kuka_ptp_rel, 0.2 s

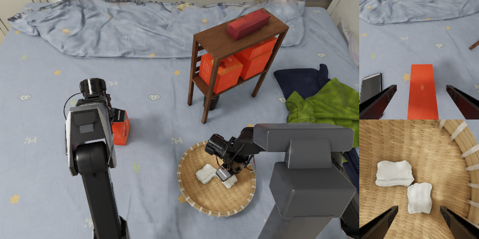R joints 53 132 -99 47 -18 16, 272 -17 66, 1 -5 -100, 58 -81 5, 67. L joints 14 111 -86 19 -13 17, 477 403 151, 47 -6 -88, -13 -99 0, 80. Camera 0 194 876, 53 -4 -85, -4 -100 2

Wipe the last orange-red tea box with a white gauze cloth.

R: PTP_REL {A1 -0.25, A2 0.39, A3 0.76, A4 -1.25, A5 0.05, A6 -0.28}
R: GRIP(65.5)
L: GRIP(80.8)
